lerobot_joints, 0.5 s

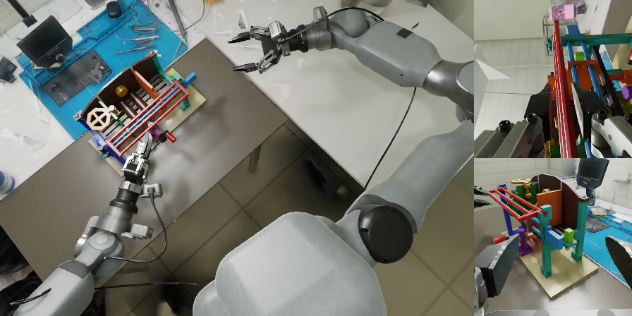R joints -138 -14 86 85 88 16 -58, 530 -234 214, 40 90 -17, 91 -40 0, 80. L joints -48 -26 118 -124 10 8 -36, 468 58 181, 67 -74 -4, -5 1 -100, 19. Camera 98 34 1074, 22 -14 -96, -55 -84 0
{"right_j1.pos": -137.9, "right_j2.pos": -13.5, "right_j3.pos": 86.3, "right_j4.pos": 84.7, "right_j5.pos": 87.9, "right_j6.pos": 15.9, "right_j7.pos": -57.7, "right_grip.pos": 80, "left_j1.pos": -47.7, "left_j2.pos": -25.6, "left_j3.pos": 118.0, "left_j4.pos": -123.8, "left_j5.pos": 10.1, "left_j6.pos": 7.6, "left_j7.pos": -36.5, "left_grip.pos": 19}

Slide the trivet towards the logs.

{"right_j1.pos": -137.9, "right_j2.pos": -13.5, "right_j3.pos": 86.3, "right_j4.pos": 84.7, "right_j5.pos": 87.9, "right_j6.pos": 15.9, "right_j7.pos": -57.7, "right_grip.pos": 80, "left_j1.pos": -73.3, "left_j2.pos": -16.1, "left_j3.pos": 111.3, "left_j4.pos": -121.9, "left_j5.pos": -28.4, "left_j6.pos": -5.2, "left_j7.pos": 11.8, "left_grip.pos": 0}
